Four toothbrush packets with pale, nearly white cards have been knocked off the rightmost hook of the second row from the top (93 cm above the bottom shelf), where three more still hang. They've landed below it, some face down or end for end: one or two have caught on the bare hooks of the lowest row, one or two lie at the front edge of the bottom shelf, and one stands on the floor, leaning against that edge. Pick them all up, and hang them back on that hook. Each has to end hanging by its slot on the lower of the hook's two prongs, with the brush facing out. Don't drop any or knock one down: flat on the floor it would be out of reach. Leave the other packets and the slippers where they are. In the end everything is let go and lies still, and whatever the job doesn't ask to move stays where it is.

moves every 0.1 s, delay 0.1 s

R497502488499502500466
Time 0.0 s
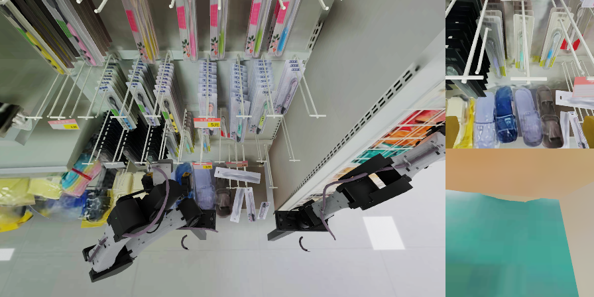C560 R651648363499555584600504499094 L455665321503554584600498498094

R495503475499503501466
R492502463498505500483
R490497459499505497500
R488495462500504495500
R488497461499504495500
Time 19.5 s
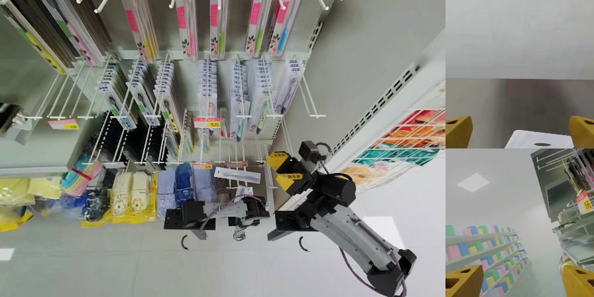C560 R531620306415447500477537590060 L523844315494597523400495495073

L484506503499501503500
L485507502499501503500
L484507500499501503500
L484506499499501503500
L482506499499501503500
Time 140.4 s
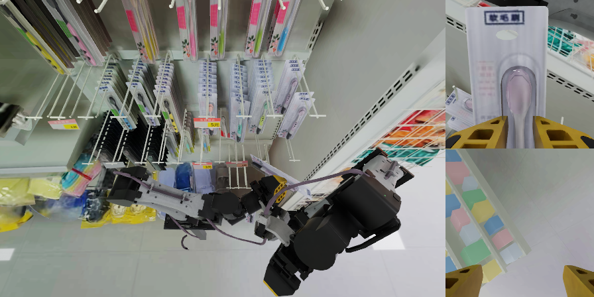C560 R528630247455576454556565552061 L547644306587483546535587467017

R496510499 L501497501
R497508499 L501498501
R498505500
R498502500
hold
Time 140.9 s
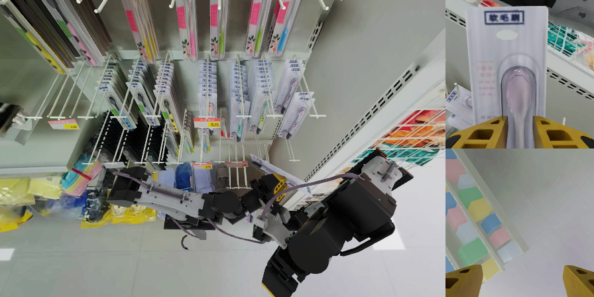C560 R527633246457578454557563553061 L547643307586482547537586465017

hold
hold
R504513495501498497500 L500497505494499499490
R508526488501495494500 L499494511488496498490
R510527488501495493500 L498492512486496497490
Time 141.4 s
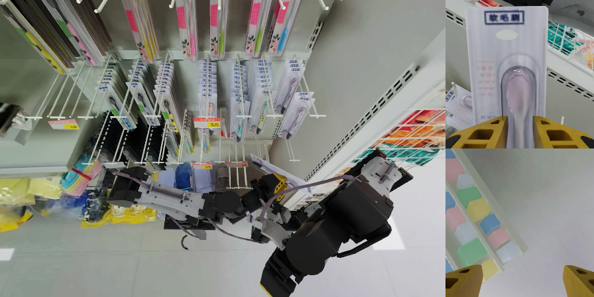C560 R527635245459579454557561554061 L547643307587485548535586463017

R515528491500494493500 L495488514484495494490
R518530495500495493500 L493488515483495493490
R520532497500495492500 L492487514482495491490
R519532501500496493500 L493488512483496490490
R518533505501497493500 L494490510484496490490
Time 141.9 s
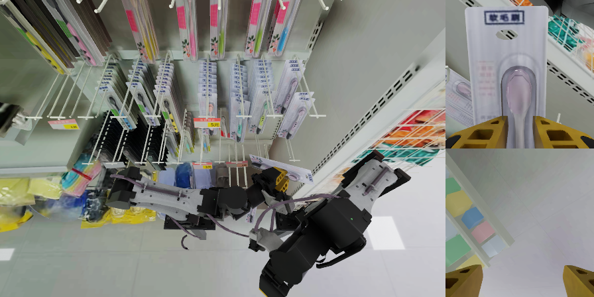C560 R530651243471584455561553559061 L547641311584492554540577450017

R519535509501497493500 L496492508485497491490
R514523506500498495500 L496493506488497493490
R512523508501499496500 L498494505489498493490
R510527510501501496500 L500495505490498493490
R512535515503502495500 L501496505490499493490
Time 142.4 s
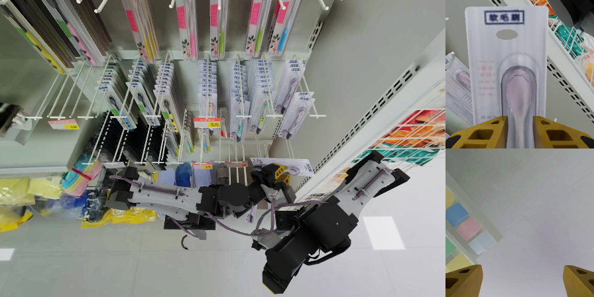C560 R536665246480588457564545562061 L547638313582493556547564439017

R509525511502501496500 L501499504492499495490
R507525510502501496500 L502498503492499494490
R506528510502502496500 L504498502492500494490
R509536513504503495500 L506497502491500494490
R507526509503502496500 L504496502493500494490
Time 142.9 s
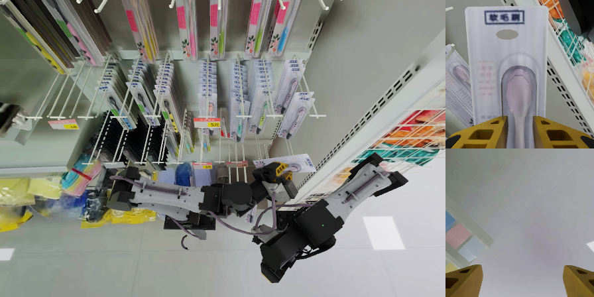C560 R539679251486591462569537562061 L548637314581494558552554433017

R504526509504502497500 L505494502493500493490
R502530509505503497500 L506494503493500493490
R503539511507504495500 L508493503493501493490
R503530509506503496500 L506495502494501494490
R501531510507504496500 L507494502494501494490
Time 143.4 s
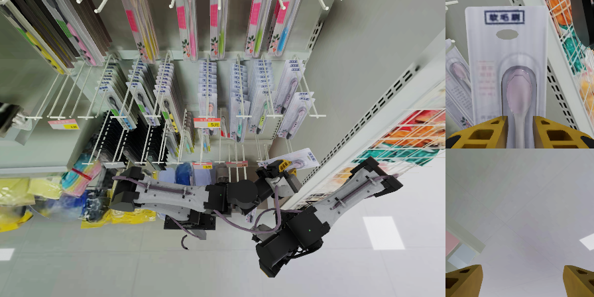C560 R541693254491594466573529562061 L551636316580493559556544429017

R499534510508505496500 L509494503494501493490
R500542512510506495500 L510493504494501493490
R501532511509506496500 L508495503495501494490
R500531510510506496500 L508495503495501495490
R498534509510506497500 L508494504495501494490
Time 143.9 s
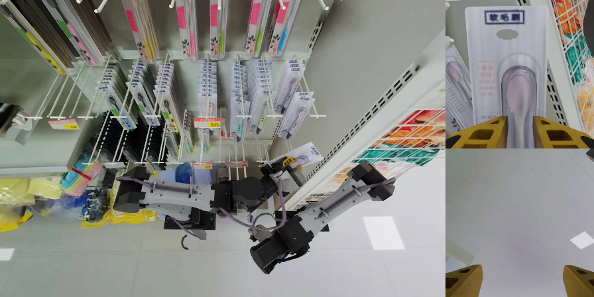C560 R541707256496597475576520562061 L554634318580492560559534427017

R500542511512506496500 L509494505495501493490
R503531511510505497500 L507496503496501495490
R503531510510505497500 L507497503497502496490
R501534509510505498500 L507497504497502495490
R503542511512505497500 L508496505496502495490
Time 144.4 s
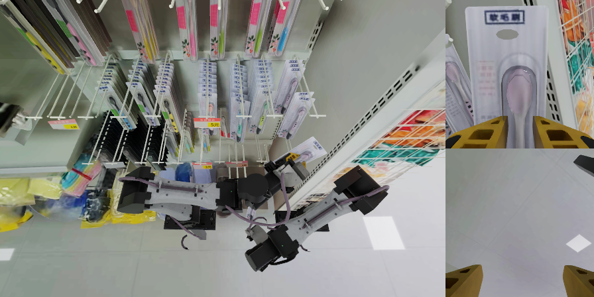C560 R540721258498599484580511559061 L557633320579490561561526425017

R504531511511505497500 L507498503497502496490
R504530511511505498500 L506498502497502496490
R502533511510505500500 L505499502498502496490
R504540514511506499500 L505499503498502496490
R507530514510505498500 L504499502499501497490
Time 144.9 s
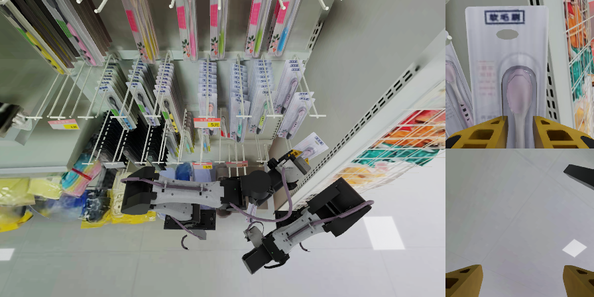C560 R540737261501600494583503556061 L559632322579488561562520424017

R506529514510505499500 L504500502499501498490
R503533513510505500500 L504500502499501498490
R505540516511506499500 L503500503498501497490
R507529515510505499500 L503499501499501497490
R506528516509505500500 L502499500
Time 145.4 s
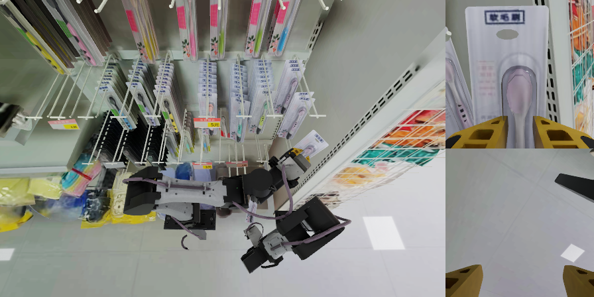C560 R542752265503600503585496552061 L560633324578487561562516423017

R503531516508506501500 L502500500499501498490
R505539519509506500500 L502501501
R506528518509506499500 L502501501499500498490
R504527519508506500500 L503501500500499498490
R499530518507507503500 L502501499500498499490
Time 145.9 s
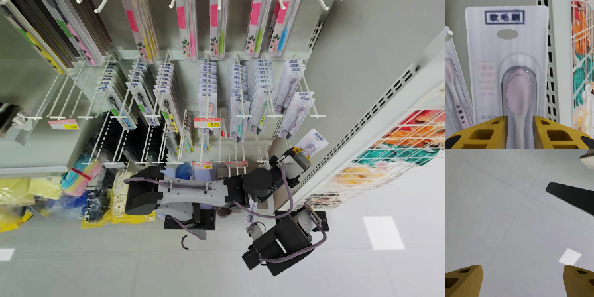C560 R544765270505599510587491548061 L561632325578486561563513423017

R501537521508507502500 L502502499499497499490
R502527518507506501500
R499527519506506502500 L500499499499496499490
R497530520505507504500 L500499498499496498490
R501536525505507503500 L500498497499495498490
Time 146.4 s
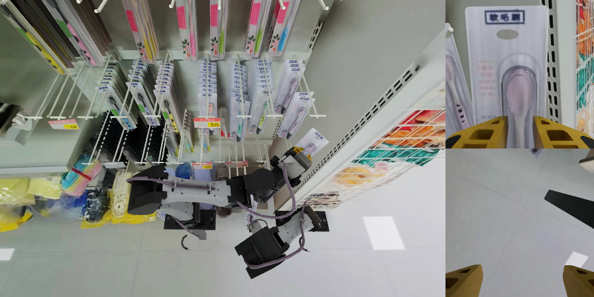C560 R545780276502599513591492540061 L562633325576485564565511425017

R503525520505505501500 L500500497499496499490
R506522524505504501500 L500500497499495499490
R503524526504505503500 L500498497499494498490
R508529533504506503500 L500499497499493499490
R510520527504504500500 L499500498499494500490
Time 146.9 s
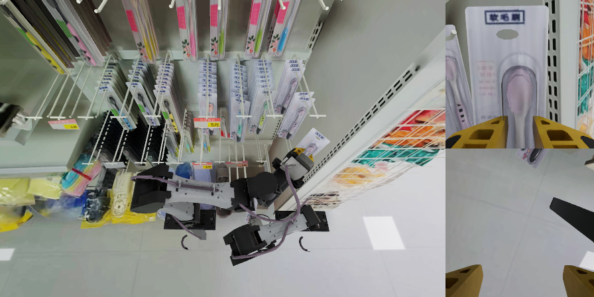C560 R546790284500599514595495531061 L563632325572484567569509428017

R512515528503504500500 L499500498499493500490
R509513532502505503500 L499499498499492499490
R515513535502506502500 L500500498499492499490
R524513537502506498500 L500501499499491500490
R524512537502506498500 L499501499498489500490
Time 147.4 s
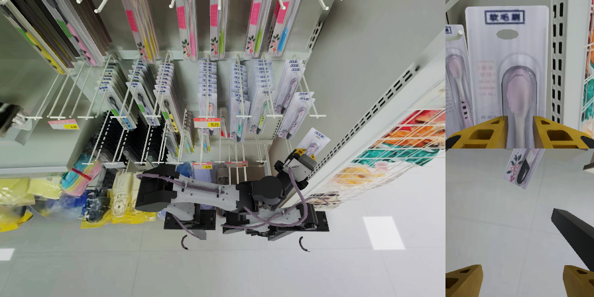C560 R550797297497599514599501517061 L563632324566484573574505433017

R521516536500506497500 L498501499498489500490
R516521533499504496500 L497502500498489501490
R506528530497502497500 L496502502498490501490
R503532528496501496500 L496502501498491501490
R503528522496500496500 L497502500499493501490
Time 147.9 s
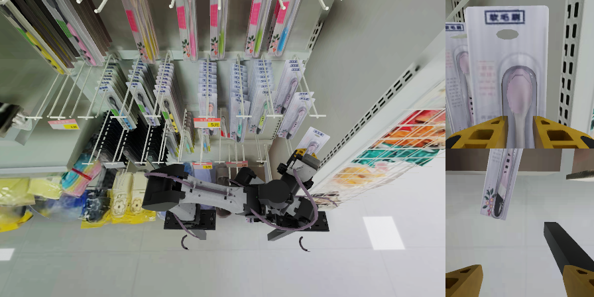C560 R557805312502599513600498499061 L563631325557485581582501442017

R500527521495500497500 L497502500499494501490
R499528522495501496500 L498503500499494501490
R498525521495502497500 L498502499499495501490
R498520518496501498500 L499503498500496502490
R499515513497501498500 L499503497500497502490
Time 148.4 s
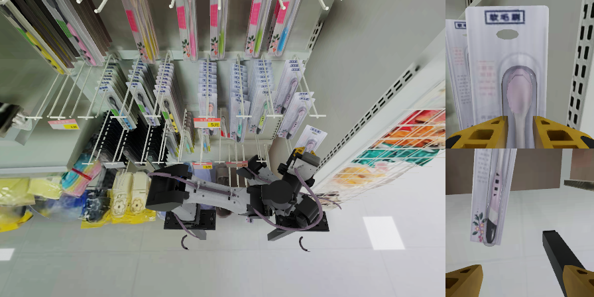C560 R557816323507600505600493494061 L562631327550486585586498449017

R500513510497501498500 L499502497500498502490
R500512509497501498500 L499502497500498502490
R500512510497502498500 L500502497
R501511511497502498500 L500502499500498502490
R501511512496503498500 L500502499500498502490
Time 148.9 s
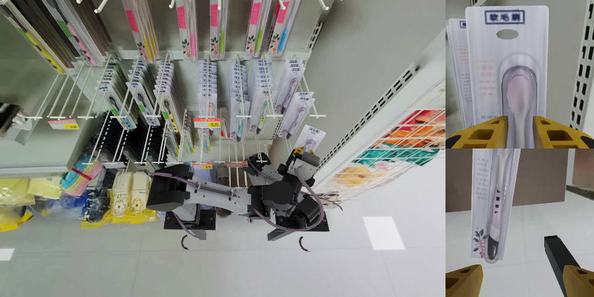C560 R556820327509600502599491492061 L562631327549486586587497451017

R501512515496503498500 L499502500499497501490
R500513518496504498500 L499503500499497501490
R499514522496504498500 L499503501499496501490
R499514524495505497500 L498503502499496501490
R497514529497506498500 L497503503498495500490
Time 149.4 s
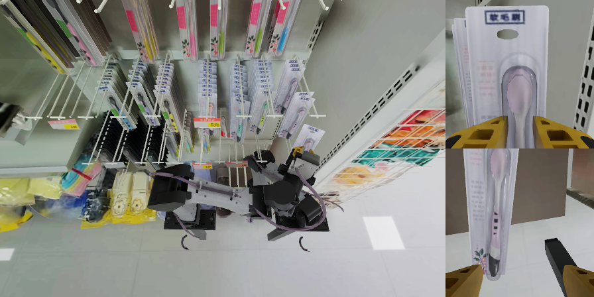C560 R557825335512599494598487487061 L561631327546487588589496454017

R497513531499506498500 L496502504498495500490
R499509521500504498500 L497502503498496500490
R499510512502504498500 L498503505498495500490
R500512506505505497500 L498504507497494499490
R502511502504505496500 L501503512498495500490
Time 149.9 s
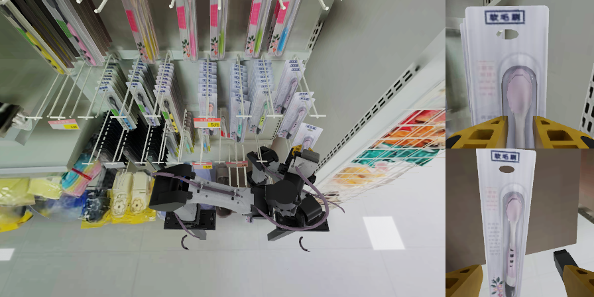C560 R554829345512599494597487481061 L561630328541488590591494458017

R503507500503505496500 L502501515498496500490
R501504502504503497500 L503499515
R499503504504503497500 L504499511
R500503501503502497500 L504500507
R500503500502501497500 L505501506
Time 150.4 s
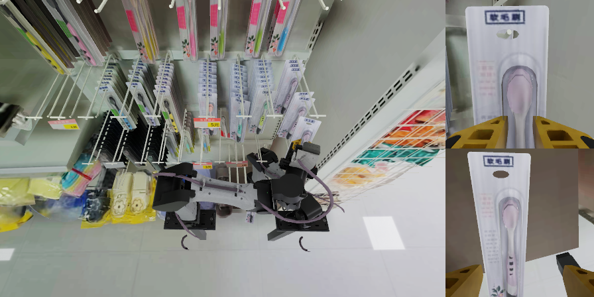C560 R555831346513599496596486477061 L561630333536490593593493463017

R501502499 L506501507
L506500508
L506500508
L505501505
L505502503
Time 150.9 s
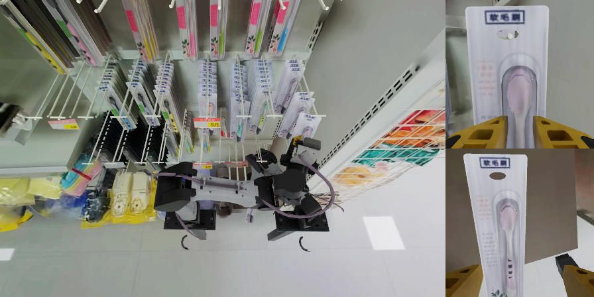C560 R555831345516599497596484475061 L562629336536490593593492463017

L505503501
L504503501
L504503501
L503502501
L503502501
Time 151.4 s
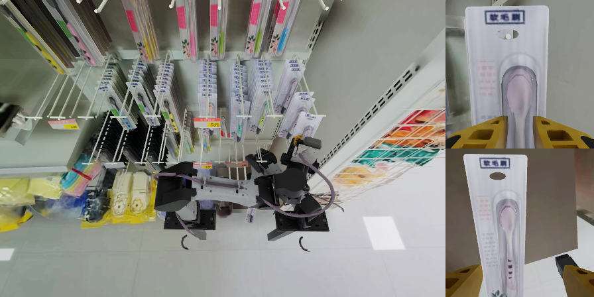C560 R555831345516599498596484475061 L562629336536490593592493463017

L502501501
hold
hold
hold
hold
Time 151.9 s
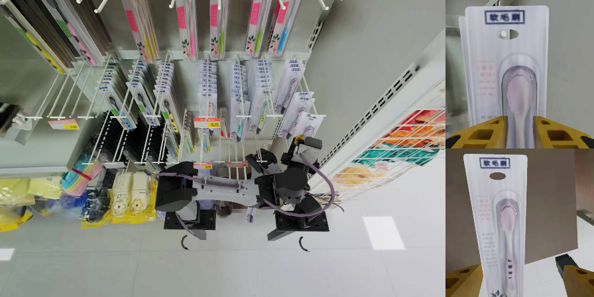C560 R555831345516599498596484475061 L563629337537490592592493462017

L500502502
L500504505501500501490
L500504507
L500504508
L500503505
L500503505501501502490
L500503506
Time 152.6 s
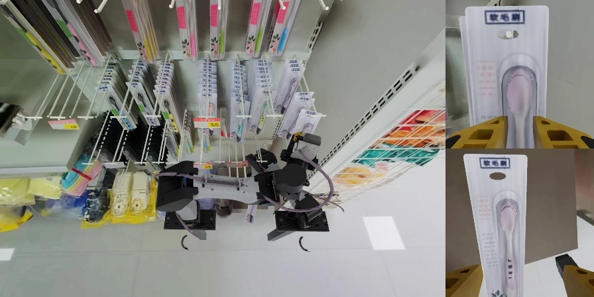C560 R555831345516599498596484475061 L563629340537489592592494462017

L500504505
L500503505501501501490
L500503506
L500503505
L500503502
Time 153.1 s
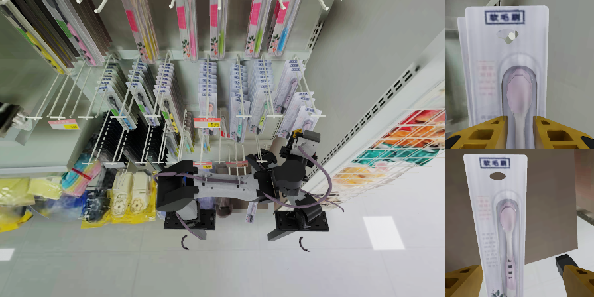C560 R555831345516599498596484475061 L563629342538489592592495462017

L500504500
L500504499
L500504500
L499504500
L499504500
L499504500
L499504500
L499504500
L499503500
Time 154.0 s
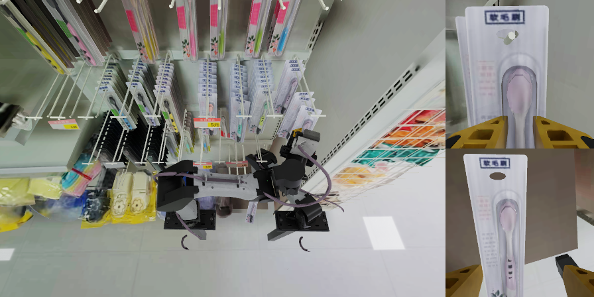C560 R555831345516599498596484475061 L563629343538489592592495461017

hold
hold
hold
hold
R499503500500500501521 L500499502501498499490
R499506501501500501521 L501499504502496498490
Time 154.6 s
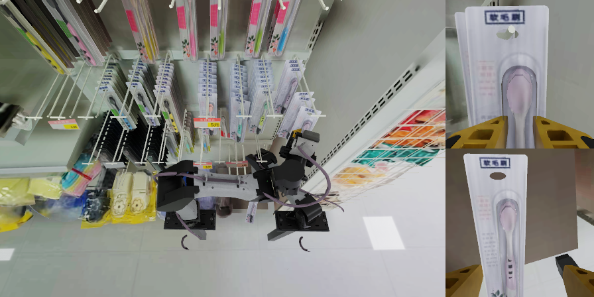C560 R555831345516599497596484475066 L563630343538489592592495461017

R498508501501500502511 L502502508503494500490
R498509502502500502500 L501505511505493504490
R497509503502500502500 L500505512506492505490
R497509503503501502500 L499506513506492507490
R498509503503501502500 L500506512506492508490
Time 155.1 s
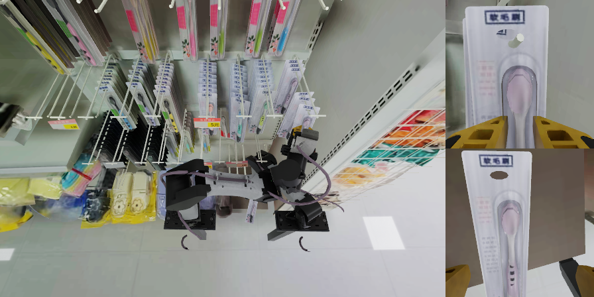C560 R555835345514599499596486475081 L563629346533481593593490465017

R498508502503501502500 L500506512506492508490
R498508502 L501506511506492508490
R498508503502501502500 L501506511506493508490
R498508503503501502500 L502505510506493507490
R498508503503501502500 L502503510506493507490
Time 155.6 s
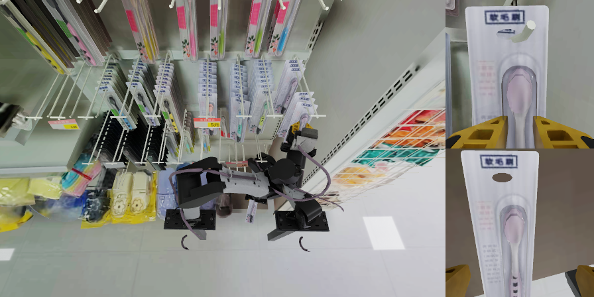C560 R554838345512599502596489475081 L563630350525474593596494472017

R499508502502501502500 L502502511504493506490
R499508502502501502500 L502501511502493506490
R498507503503501502500 L503501509500493505490
R499507503503501502500 L503500507499494503490
R499507503502501502500 L502500505499495503534
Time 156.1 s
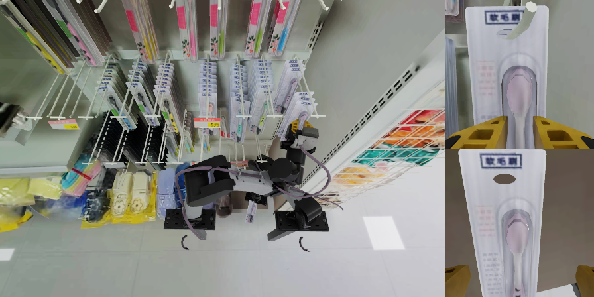C560 R554841345510599504596492474081 L563631353521470593597499478017

R499508503 L502501504499496502534
R499507503502501502500 L501500503499497502521
R499506504502501502500 L501497502
R500503503 L501496502
R500502503 L501496502
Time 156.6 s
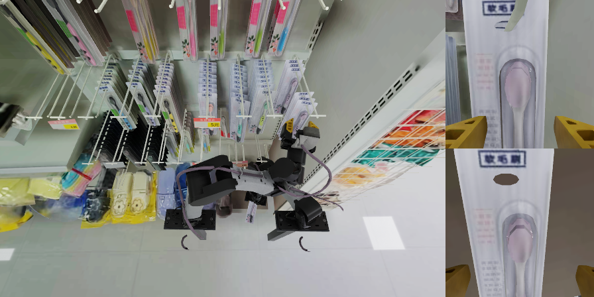C560 R554844345508600506596494474081 L563632354519471594598500480050

R500500504 L501498501
R500500504
R500500504
R500500504
R500500503
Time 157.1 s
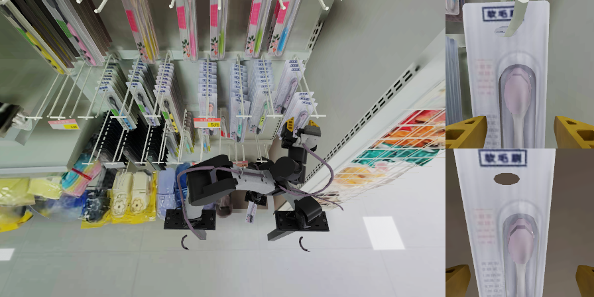C560 R554844345507600506596495474081 L563631354518471594598501481050

R500500503
hold
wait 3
R500500500501500500490 L499500493
R500500500500500500490 L498501488499501499500
R501500499500500499481 L497502484
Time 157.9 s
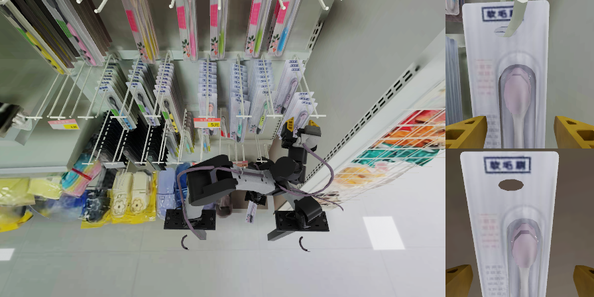C560 R553844346507600507596496474075 L563631354518471594598501482050

R501500498500500499481 L497503485
R501500498500500499481 L496503486499502501500
R501500498499500499481 L495505487
R502500498499500499481 L494505486
R501500499500500499481 L493503486498502501500
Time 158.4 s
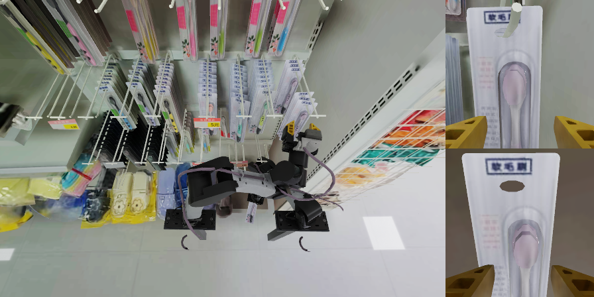C560 R553844347507599508596496474039 L563632351518472594598500481050

R501500499500500500481 L491501486
R501500499500500500482 L490499488
R502500498500500499485 L491498490
R501500498500500499487 L492498493
R502500498500500499492 L492498493
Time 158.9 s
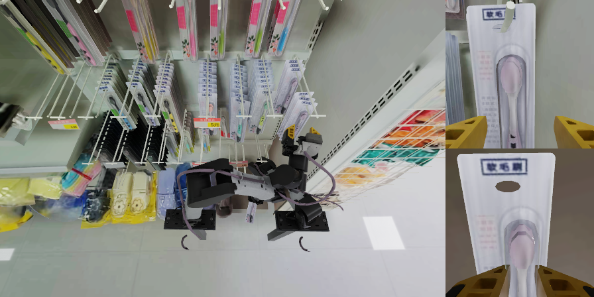C560 R553844347507599508596496474018 L563633348519474595598502480050

R502500499500500499492 L492498494
R502500499500500499492 L492498494
R502500499 L493497495
L496497497
R502500499 L498500498
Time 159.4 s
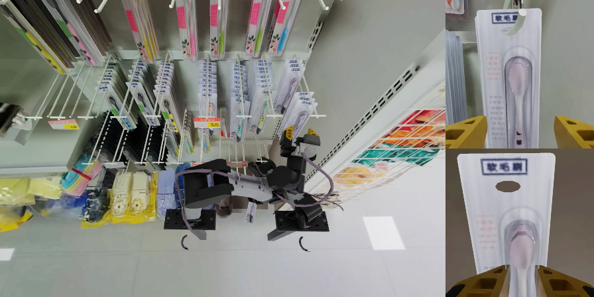C560 R553844347507599508596496474018 L561632347520474594598501480050

L500501499
hold
hold
hold
R501495500 L496494491501502500510
R501490500 L491487483501503501510
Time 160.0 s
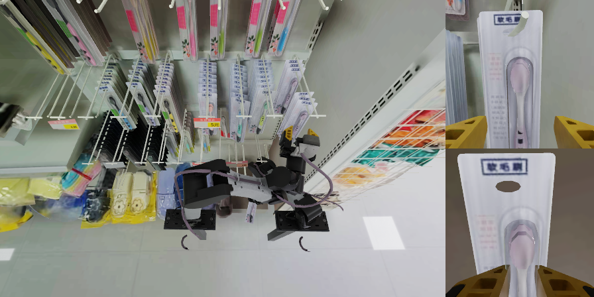C560 R553844346507599508596496474018 L561632346520474594598501479055

R500487501 L486479474502505501505
R494484508 L482474471502505501500
R486483519503500505490 L484477473502505503500
R480481526504500506490 L483478476503505504500
R479480527505500506490 L483479477504505505500
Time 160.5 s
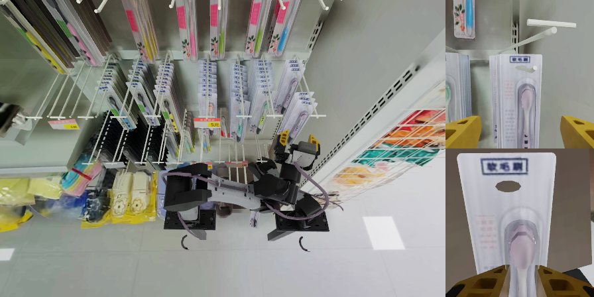C560 R559842340512599503596489474018 L554622335527471592596500471059

R480480525504500506490 L482477477505506505500
R483481521503500506490 L481475480506506505500
R484481519503499505490 L479472484508507505500
R484481519502498505490 L480471485509508504500
R484480518501496505490 L479469487510508502500
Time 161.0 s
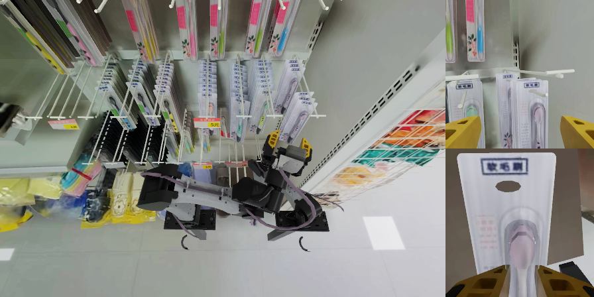C560 R558837341512599503596489474018 L544611327535468588593504464059

R485479517499494505490 L480468489511508502500
R485480515498494504490 L484472491511508502500
R486481510498493505490 L487475491510508502500
R486483506499493505490 L491479492509507502500
R486485503500493505490 L495483492508506501500
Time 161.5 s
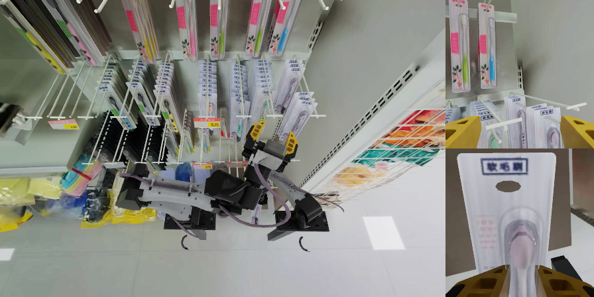C560 R558832340514599500597486480018 L532599324542460581590507457059

R485488504500494505490 L498486493507505501500
R482484501502492506490 L497484493508505502500
R480480498504491507490 L493481493508506502500
R480483502504492507490 L494483495507505500500
R482489507502495506490 L498487496505504498500
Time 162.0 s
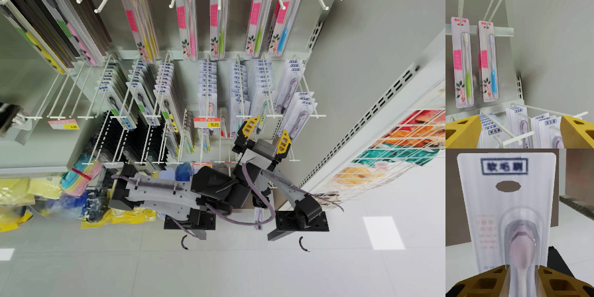C560 R560828333515599500598485488018 L527594323547455576588512453059

R482493514502497506490 L506492496503503499500
R481493516503498506490 L509495497502502501500
R481493516503498506490 L508496498
R481493516503498506490 L508496498
R483495514502499506490 L505495498
